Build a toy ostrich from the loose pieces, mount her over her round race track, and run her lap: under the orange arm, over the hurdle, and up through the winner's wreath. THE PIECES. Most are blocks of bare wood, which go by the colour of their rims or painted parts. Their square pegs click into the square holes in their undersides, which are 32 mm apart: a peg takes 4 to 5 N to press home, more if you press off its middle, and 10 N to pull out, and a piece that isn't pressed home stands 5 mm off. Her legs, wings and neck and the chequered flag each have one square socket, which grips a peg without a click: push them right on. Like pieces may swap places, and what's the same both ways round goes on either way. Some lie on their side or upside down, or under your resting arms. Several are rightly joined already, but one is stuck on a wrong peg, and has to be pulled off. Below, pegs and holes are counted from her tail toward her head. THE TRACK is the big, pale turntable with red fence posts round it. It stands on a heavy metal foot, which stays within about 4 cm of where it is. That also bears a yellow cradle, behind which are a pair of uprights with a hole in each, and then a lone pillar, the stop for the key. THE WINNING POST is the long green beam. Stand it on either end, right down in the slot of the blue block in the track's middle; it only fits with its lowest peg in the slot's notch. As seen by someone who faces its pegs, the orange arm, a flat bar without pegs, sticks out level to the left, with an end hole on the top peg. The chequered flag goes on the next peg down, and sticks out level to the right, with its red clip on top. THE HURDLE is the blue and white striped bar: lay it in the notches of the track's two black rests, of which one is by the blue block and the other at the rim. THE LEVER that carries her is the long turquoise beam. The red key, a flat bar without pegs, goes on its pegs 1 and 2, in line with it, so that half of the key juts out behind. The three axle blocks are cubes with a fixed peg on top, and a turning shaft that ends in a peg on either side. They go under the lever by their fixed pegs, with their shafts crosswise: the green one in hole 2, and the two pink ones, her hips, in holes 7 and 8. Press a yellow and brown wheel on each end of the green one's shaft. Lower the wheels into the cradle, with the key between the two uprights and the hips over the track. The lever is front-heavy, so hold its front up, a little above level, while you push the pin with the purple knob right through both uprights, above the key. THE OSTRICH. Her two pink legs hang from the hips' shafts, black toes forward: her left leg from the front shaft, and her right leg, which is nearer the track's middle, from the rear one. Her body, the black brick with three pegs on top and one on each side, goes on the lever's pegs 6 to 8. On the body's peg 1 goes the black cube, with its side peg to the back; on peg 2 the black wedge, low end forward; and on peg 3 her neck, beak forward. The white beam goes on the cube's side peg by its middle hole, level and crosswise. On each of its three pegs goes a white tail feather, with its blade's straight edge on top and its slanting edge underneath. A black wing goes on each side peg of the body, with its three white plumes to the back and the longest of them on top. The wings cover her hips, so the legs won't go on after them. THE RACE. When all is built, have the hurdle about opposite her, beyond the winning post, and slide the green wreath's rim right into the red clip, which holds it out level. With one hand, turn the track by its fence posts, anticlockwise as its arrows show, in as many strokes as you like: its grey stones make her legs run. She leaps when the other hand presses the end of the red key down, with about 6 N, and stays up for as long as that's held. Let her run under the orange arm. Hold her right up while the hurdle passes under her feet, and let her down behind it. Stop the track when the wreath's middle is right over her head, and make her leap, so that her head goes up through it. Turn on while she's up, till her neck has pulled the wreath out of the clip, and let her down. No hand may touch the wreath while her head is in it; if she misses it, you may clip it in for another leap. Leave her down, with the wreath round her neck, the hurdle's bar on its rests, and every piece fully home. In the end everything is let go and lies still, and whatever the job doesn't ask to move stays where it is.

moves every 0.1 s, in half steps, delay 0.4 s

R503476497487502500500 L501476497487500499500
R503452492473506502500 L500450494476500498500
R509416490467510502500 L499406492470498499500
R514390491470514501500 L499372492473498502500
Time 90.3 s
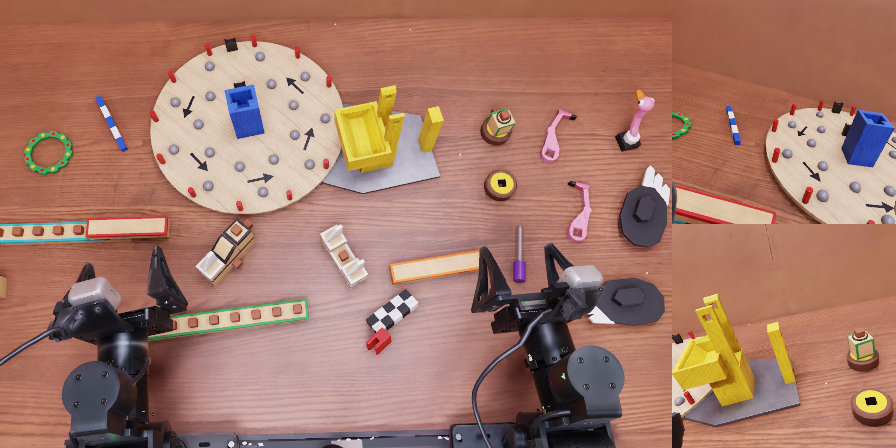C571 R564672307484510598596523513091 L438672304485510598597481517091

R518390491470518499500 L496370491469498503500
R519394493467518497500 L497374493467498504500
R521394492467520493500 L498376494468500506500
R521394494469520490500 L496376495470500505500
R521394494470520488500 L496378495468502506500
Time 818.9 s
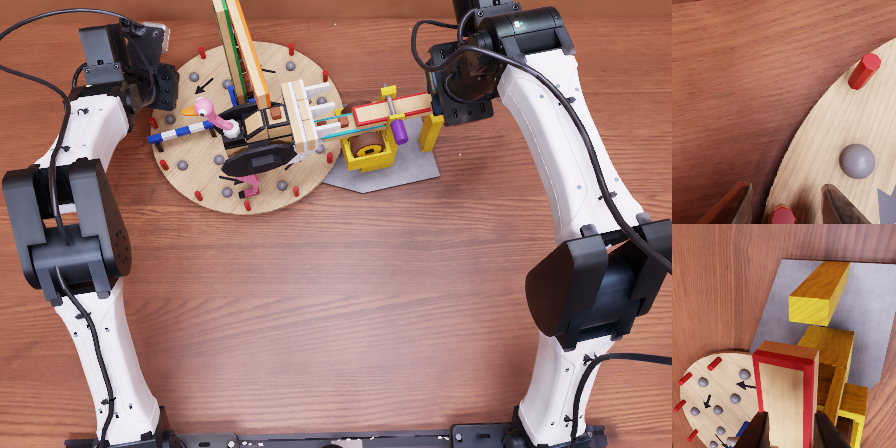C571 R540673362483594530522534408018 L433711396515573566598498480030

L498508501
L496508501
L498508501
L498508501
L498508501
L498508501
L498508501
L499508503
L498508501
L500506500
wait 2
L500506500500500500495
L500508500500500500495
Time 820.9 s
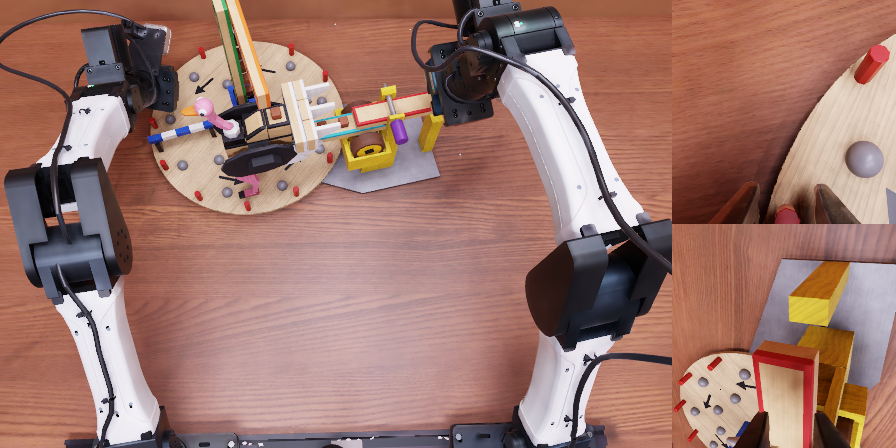C571 R540673362483594530522534408018 L433712396514574566598499480021

L500498500500500500495
L500498500500500500495
L500498500502500499495
L500498500502500499495
L500498500500500500495
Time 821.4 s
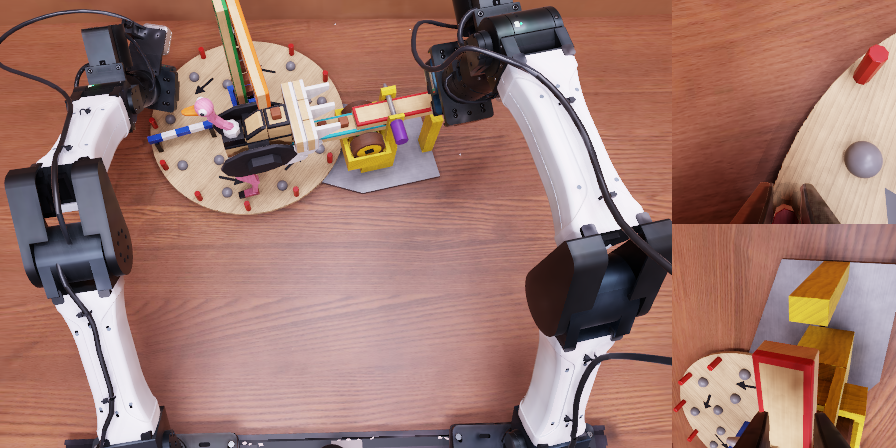C571 R540673362483594530522534408018 L433712396514574565598499480010

L496500489500500500507
L490500480499498498500
L481502462
L472502442497494499500
L473502429495494498500
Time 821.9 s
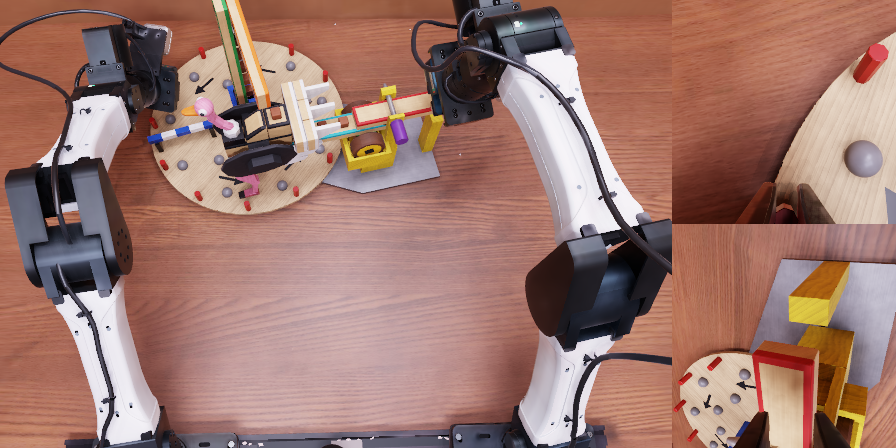C571 R540673362483594530522534408018 L433712396514574566598500480010

L476502426495496498500
L481502426495496498500
L484502425
L488502423
L492502422497498497500
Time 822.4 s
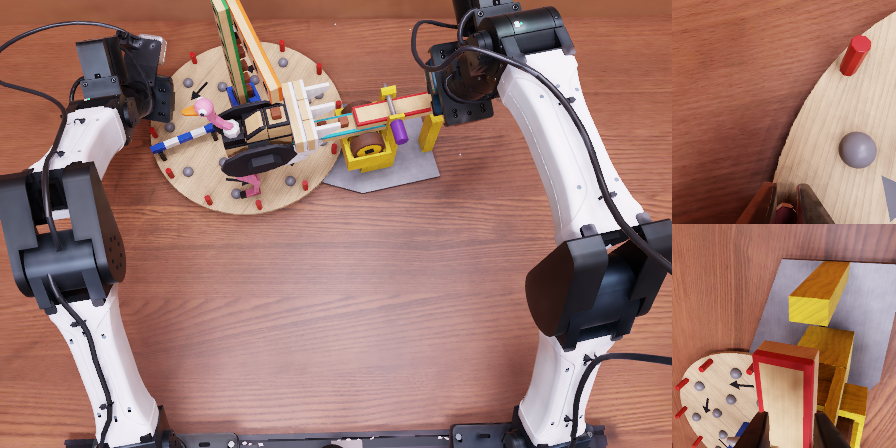C571 R540673362483594530522534408018 L431712389512574566598501482010

L496500422
L500500427
L502500442
L504500447
L505498451
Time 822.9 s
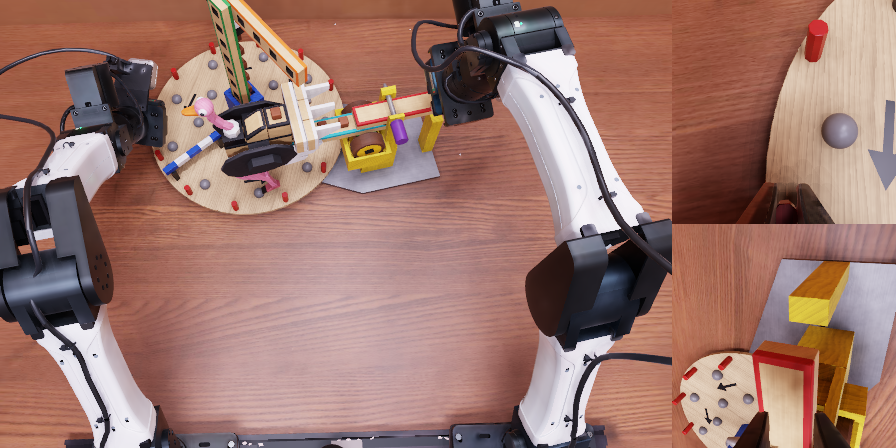C571 R540673362483594530522534408018 L429712377510574566599501485010

L506498453
L507498457
L506498459
L506498464
L511496466
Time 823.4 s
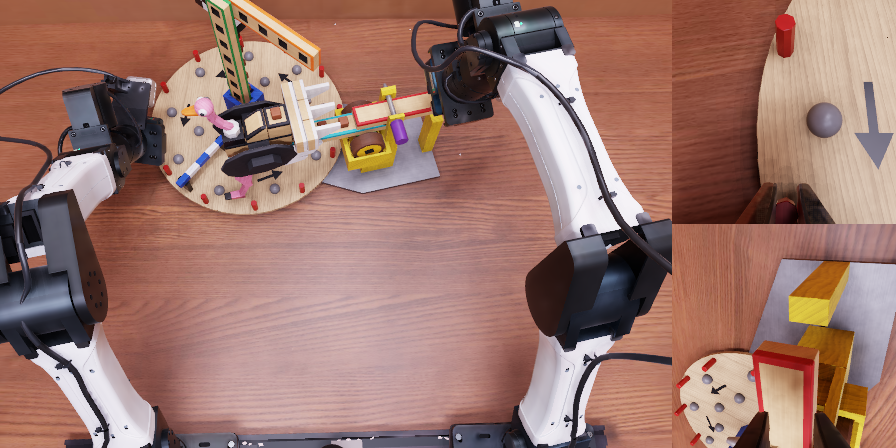C571 R540673362483594530522534408018 L429712371509575566599501485010

L514494469499504498500
L511494472
L508494476
L506494476
L506494476
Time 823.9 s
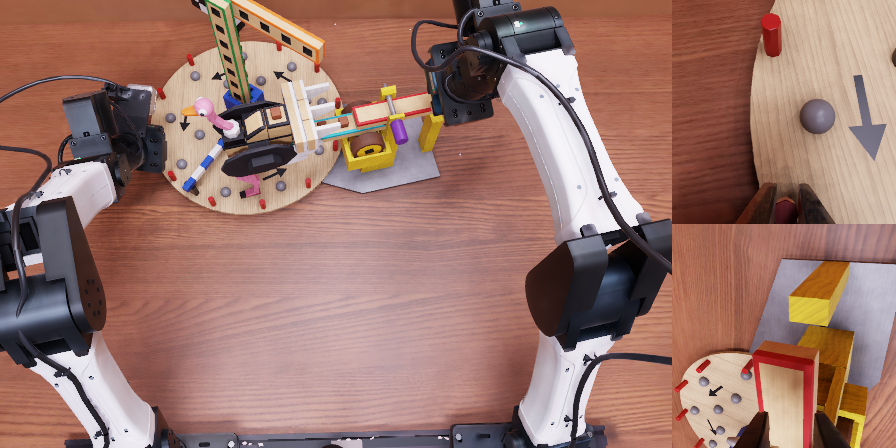C571 R540673362483594530522534408018 L430712368509575566599501485010

L507494478
L507494478
L507494478
L507494478
L507494478
L505494485
L503494492
L503494497
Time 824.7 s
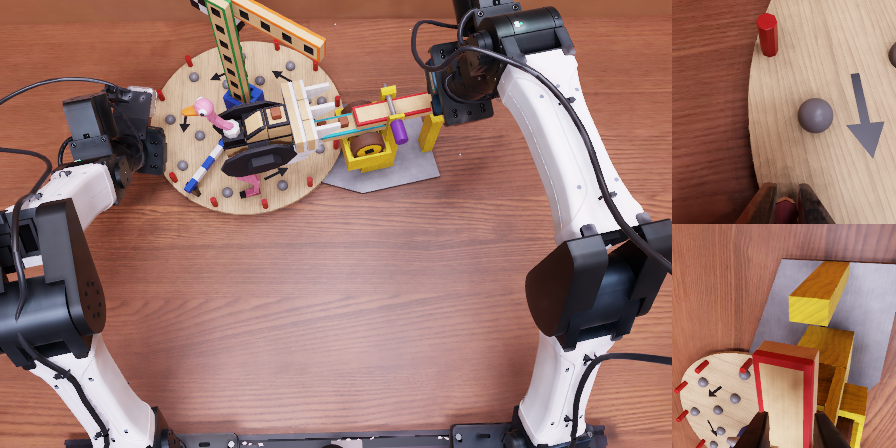C571 R540673362483594530522534408018 L430712367510575565599501485010

L501494497
L502494499
L502494499
L502494499
L502494499
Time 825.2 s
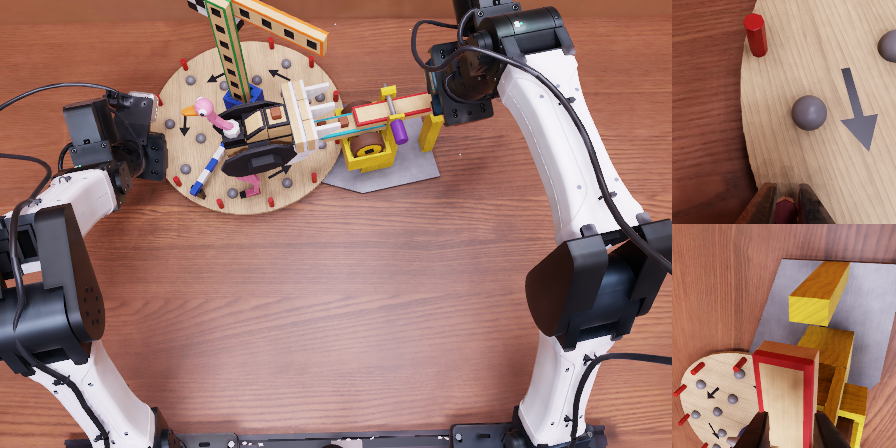C571 R540673362483594530522534408018 L430712365510576565599501484010

L502494499
L502494499
L502494499
L502494499
L503494501
L501494502
L501494502
L503494503501502497521
L503494503501502497521
L501494504502500499511
L497496503
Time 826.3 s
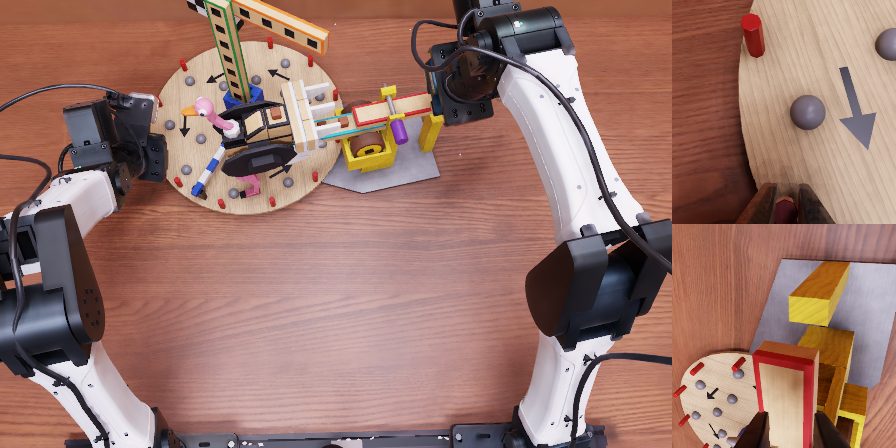C571 R540673362483594530522534408018 L431712365510576565599501484010

L494496502
L494498502
L494498502
L495498504
L493496505
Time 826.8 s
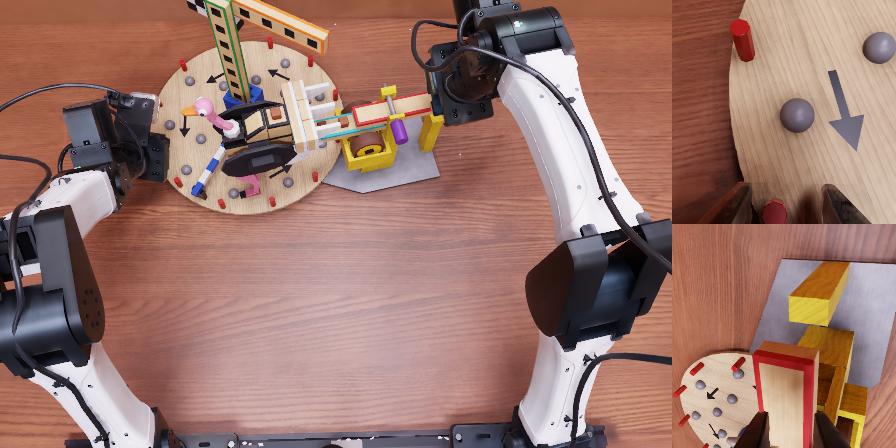C571 R540673362483594530522534408018 L432712365512575565598499482030

L493496505
L493496505
L493496505
L493496505
L493496505
L495496504
L495496504
L495496504
L495496504
L495496504
L491474505510500498500
L488452507518500497500
L484448532519506495500
L486464552516514492500
L493482554512514493500
L499500565507518495500
L503518571500522494500
L502522563500518496500
L512520566502520495500
